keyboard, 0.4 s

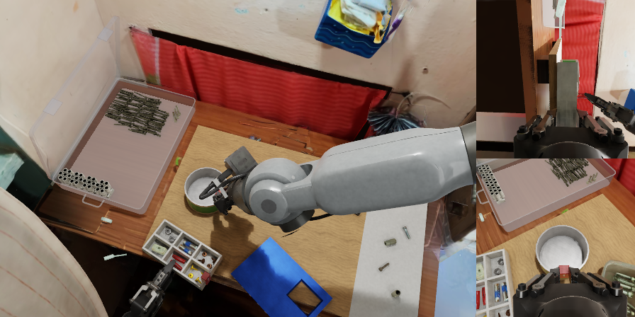R -41 789 369, -34 86 37, 73 0 68, 16. L -141 848 228, 53 1 85, 0 -100 1, 30. Camera 896, 0 86 51, 100 0 0

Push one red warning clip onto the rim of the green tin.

R> a1 f7 s1 x16 L> x30
